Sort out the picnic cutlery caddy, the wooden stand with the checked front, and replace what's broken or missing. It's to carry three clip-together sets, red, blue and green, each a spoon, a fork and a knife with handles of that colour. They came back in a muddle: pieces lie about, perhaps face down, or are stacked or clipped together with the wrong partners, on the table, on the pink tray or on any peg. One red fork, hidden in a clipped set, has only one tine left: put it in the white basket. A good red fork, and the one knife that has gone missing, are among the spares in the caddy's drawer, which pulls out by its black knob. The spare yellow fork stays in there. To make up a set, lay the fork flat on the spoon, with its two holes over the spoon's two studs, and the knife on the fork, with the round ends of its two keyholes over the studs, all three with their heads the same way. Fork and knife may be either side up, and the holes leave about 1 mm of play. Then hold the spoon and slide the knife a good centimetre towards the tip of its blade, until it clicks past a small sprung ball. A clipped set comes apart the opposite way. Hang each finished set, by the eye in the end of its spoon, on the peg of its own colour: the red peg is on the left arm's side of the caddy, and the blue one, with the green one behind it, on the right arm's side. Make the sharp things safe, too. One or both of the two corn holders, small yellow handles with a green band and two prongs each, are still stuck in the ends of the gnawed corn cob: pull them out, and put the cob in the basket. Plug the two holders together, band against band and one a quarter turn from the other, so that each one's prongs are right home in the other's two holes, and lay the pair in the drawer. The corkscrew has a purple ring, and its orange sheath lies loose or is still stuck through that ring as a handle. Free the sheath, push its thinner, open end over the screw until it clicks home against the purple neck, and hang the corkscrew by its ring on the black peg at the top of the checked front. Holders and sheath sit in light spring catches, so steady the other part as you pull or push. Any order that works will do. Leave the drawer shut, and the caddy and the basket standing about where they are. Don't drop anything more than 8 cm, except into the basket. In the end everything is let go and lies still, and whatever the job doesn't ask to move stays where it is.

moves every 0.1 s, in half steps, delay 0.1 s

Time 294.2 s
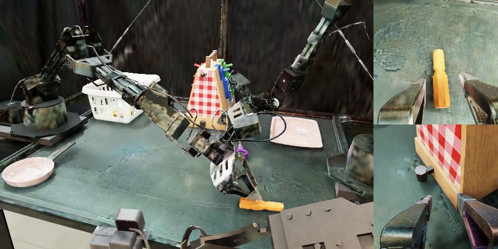C523 R528595483437547562568495573030 L535594387576563486485496401039

R504508491571438423500 L495564503
R499508489573434422500 L493550502505500503500
R499510489573434422500 L495540503
R499510489573436422500 L495536503
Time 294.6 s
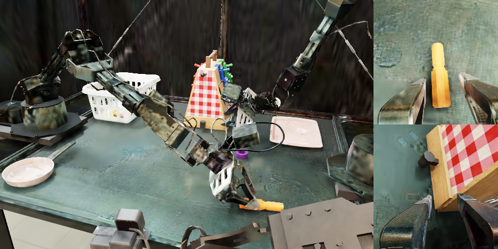C523 R530595484437549561523436574031 L535599387576563486485497401039

R499512487571436421500 L495534505
R499514487571436421500 L497530503
R505514470534450438500 L498524501
R511512455497466456500 L498514501
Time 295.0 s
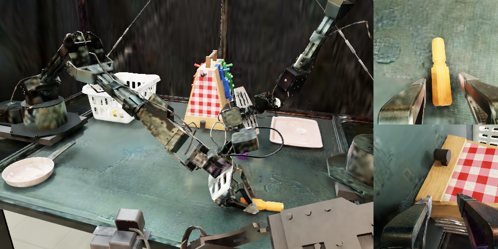C523 R530593484438551560462414534031 L535602388576564487485498401039

R514506444479474462500
R517504442479474462500
R516506444479476460500
R513502448481476460500
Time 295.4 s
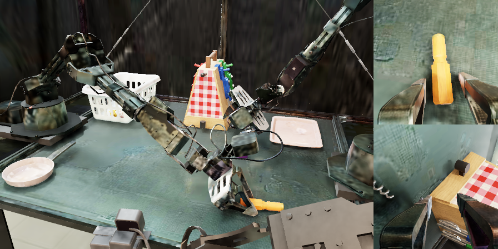C523 R533593476444569545437429532031 L535603388575564487485498401039

R509500447484476459500
R509500449486474459500
R510498453488474458500
R510500453490476456500
